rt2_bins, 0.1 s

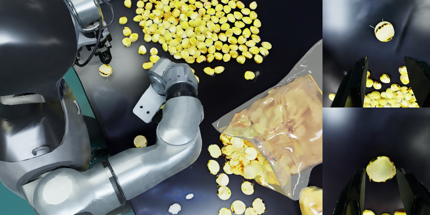R 236 38 26, 1 -1 -100, -45 90 -1, 34. L 130 196 96, 0 0 -100, -12 99 0, 42. Camera 134 -186 704, 12 30 -95, 92 -38 0

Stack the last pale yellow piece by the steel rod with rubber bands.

0 120 123 131 127 129 110 183 128 128 128 128 128 128 125
